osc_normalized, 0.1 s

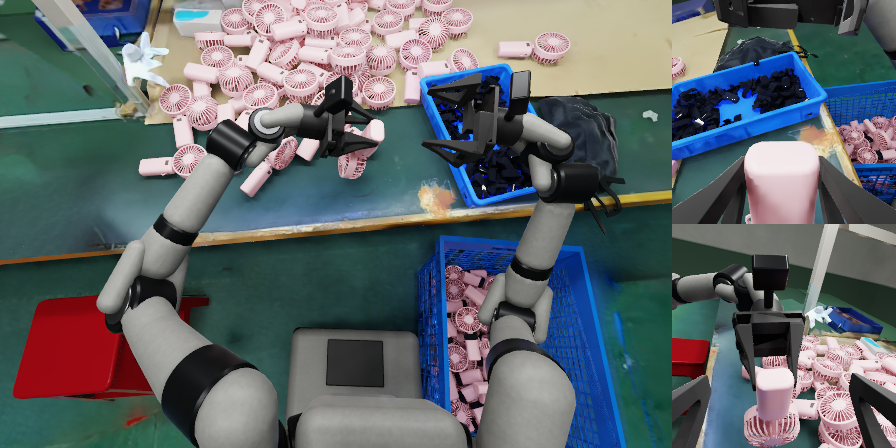R 477 -94 278, 11 99 5, 97 -12 22, 88. L 493 -1 219, 6 -95 -30, -98 0 -19, 43. Camera 124 47 678, 38 2 -93, 3 -100 -2

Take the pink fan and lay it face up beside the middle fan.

[-0.018, -0.067, 0.019, 0.000, 0.000, 0.000, -1.00, -0.004, -0.031, -0.041, 0.108, -0.004, -0.016, 1.00]
